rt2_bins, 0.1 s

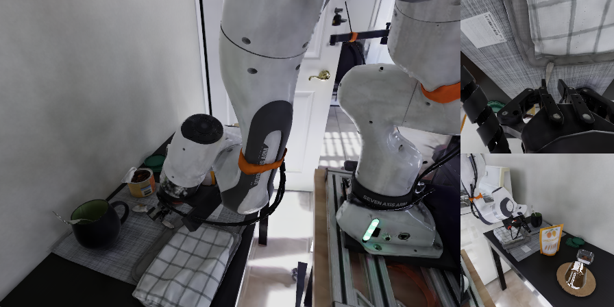R 510 133 59, 48 -13 -87, 26 96 0, 30. Camera 183 508 534, 28 -80 -54, -95 -31 -4

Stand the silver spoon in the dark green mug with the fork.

0 130 127 123 128 128 128 170
